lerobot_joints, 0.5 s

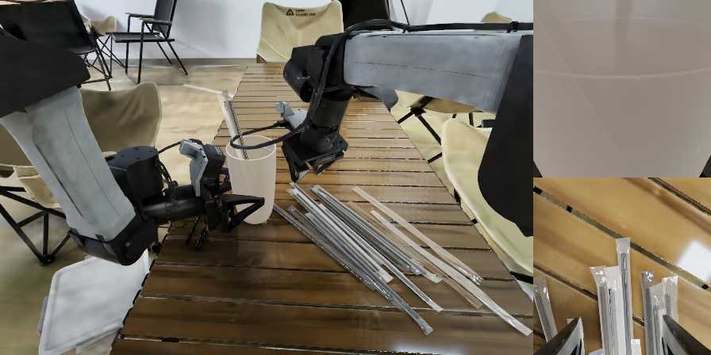R joints 33 148 140 -66 0 -1, 471 1 63, 24 16 -96, 56 -83 0, 49. L joints -11 127 39 80 48 5, 399 104 71, 50 -86 -9, -86 -51 2, 77. Camera 10 16 387, 80 11 -59, 12 -99 -2
{"right_j1.pos": 33.2, "right_j2.pos": 147.8, "right_j3.pos": 140.3, "right_j4.pos": -65.7, "right_j5.pos": -0.3, "right_j6.pos": -0.9, "right_grip.pos": 50, "left_j1.pos": -11.1, "left_j2.pos": 126.8, "left_j3.pos": 38.8, "left_j4.pos": 80.0, "left_j5.pos": 48.4, "left_j6.pos": 5.0, "left_grip.pos": 78}

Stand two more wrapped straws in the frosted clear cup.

{"right_j1.pos": 33.8, "right_j2.pos": 149.2, "right_j3.pos": 140.7, "right_j4.pos": -66.4, "right_j5.pos": -0.5, "right_j6.pos": -2.0, "right_grip.pos": 51, "left_j1.pos": -11.1, "left_j2.pos": 126.8, "left_j3.pos": 38.8, "left_j4.pos": 80.0, "left_j5.pos": 48.4, "left_j6.pos": 5.0, "left_grip.pos": 73}
